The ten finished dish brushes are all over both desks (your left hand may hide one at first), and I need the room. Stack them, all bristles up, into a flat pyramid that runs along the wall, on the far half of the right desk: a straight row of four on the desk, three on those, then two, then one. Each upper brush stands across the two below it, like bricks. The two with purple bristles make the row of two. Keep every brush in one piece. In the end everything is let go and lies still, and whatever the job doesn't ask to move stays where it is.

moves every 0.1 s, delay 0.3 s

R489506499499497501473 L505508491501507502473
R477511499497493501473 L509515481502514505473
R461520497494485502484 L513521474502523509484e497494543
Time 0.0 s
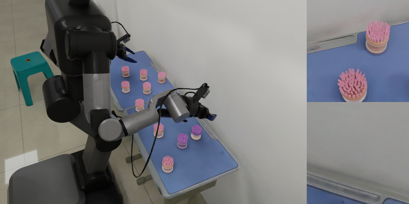C542 R560697459560559555568500426102e457653394 L469702588580559514518499402102e371659530

R450525497492479503500 L515523471503530511500e503493556
R446530494489475505500 L514524471504534512500
R444531495488471506500 L515522471503534512500
R444530494488470505500 L515522473504532511500
R443530494488470505500 L516522472504532510500
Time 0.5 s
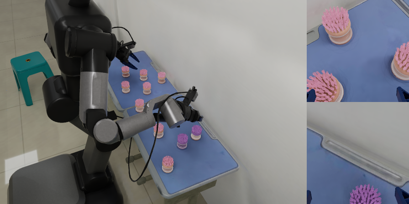C542 R543705459543565562584497446076e455648387 L474712577571569489481503402075e372658545

R445529495490474505500 L514521474502523508500
R449526496492478504500 L514517478502515505500
R459521497494486503500 L506511487501508503500e514497510
R470515498496492502500 L503502494e504495510
R483507500499496501500
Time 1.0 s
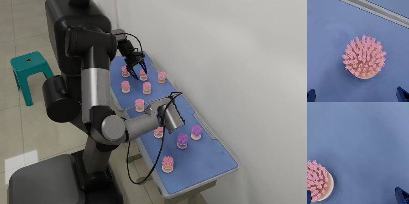C542 R515719457505579561600498494076e460641380 L481723563546581463436501423075e389657563

R493503500
hold
hold
hold
R498512508 L506512495
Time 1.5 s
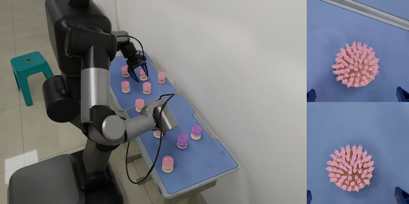C542 R505724456497582557600500505076e459642380 L482725561542582461432500426075e392656565

R497524516 L512524489
R497530522 L515531483
R498532523 L517533482
R499524518 L513525486
R499515513 L508515490
R501506506500500500463 L504507497500500500463
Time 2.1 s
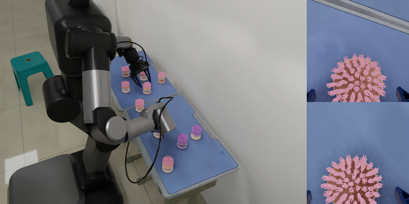C542 R504734462497582557600500505076e459646385 L487734557542582462433500426075e397658562

R500502502500500500463 L502503497500500500463
R501500500500500500476 L501501499500500500476
R500500500500500500489 L500500498500500500489
R501487501500500500489 L500488498500500500489
R501475502500500499489 L501475497500500500489
